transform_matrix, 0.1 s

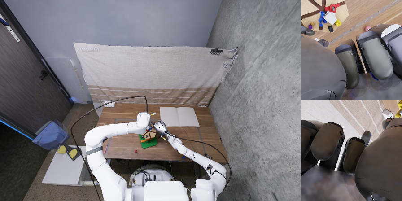R 583 23 271, 58 46 -67, -61 -29 -73, 26, tips -13 -149 235, -10 -178 234, 4 -138 136, 28 -137 128, 36 -151 114. L 531 75 378, -22 6 -97, 95 25 -20, 92, tips -68 118 222, -69 224 220, -24 140 124, -1 144 121, 16 150 113. Camera -42 73 1317, 67 -2 -74, -2 -100 1
right matrix: 0.535 -0.613 0.582 0.583 -0.837 -0.293 0.462 0.023 -0.113 -0.734 -0.670 0.271; gripper: 0.026; thumb: -0.013 -0.149 0.235; index: -0.010 -0.178 0.234; middle: 0.004 -0.138 0.136; ring: 0.028 -0.137 0.128; little: 0.036 -0.151 0.114
left matrix: -0.234 0.947 -0.222 0.531 0.966 0.253 0.061 0.075 0.114 -0.200 -0.973 0.378; gripper: 0.092; thumb: -0.068 0.118 0.222; index: -0.069 0.224 0.220; middle: -0.024 0.140 0.124; ring: -0.001 0.144 0.121; little: 0.016 0.150 0.113

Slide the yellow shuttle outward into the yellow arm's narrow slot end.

right matrix: 0.612 -0.500 0.613 0.586 -0.791 -0.411 0.453 0.018 0.026 -0.762 -0.647 0.271; gripper: 0.028; thumb: -0.013 -0.150 0.234; index: -0.010 -0.178 0.233
left matrix: -0.233 0.947 -0.221 0.531 0.966 0.252 0.062 0.075 0.114 -0.199 -0.973 0.379; gripper: 0.094; thumb: -0.068 0.119 0.222
